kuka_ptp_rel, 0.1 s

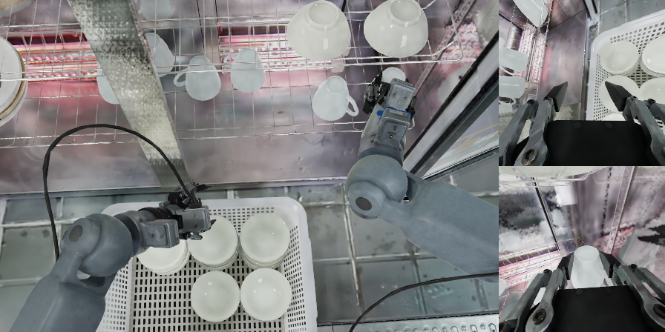R joints -31 43 -30 106 69 2 73, 603 -307 383, 86 -39 -33, -42 -91 0, 50. L joints 64 -51 -9 -112 25 13 53, 420 85 258, 40 -56 -72, -88 -3 -47, 70. Camera 112 37 1193, 38 -4 -92, -11 -99 0

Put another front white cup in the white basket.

R: PTP_REL {A1 -1.05, A2 0.05, A3 0.86, A4 0.67, A5 -0.63, A6 -0.50, A7 0.11}
R: GRIP(8.7)
L: PTP_REL {A1 0.02, A2 -1.01, A3 -0.07, A4 0.02, A5 -0.20, A6 0.59, A7 -0.56}
L: GRIP(70.8)
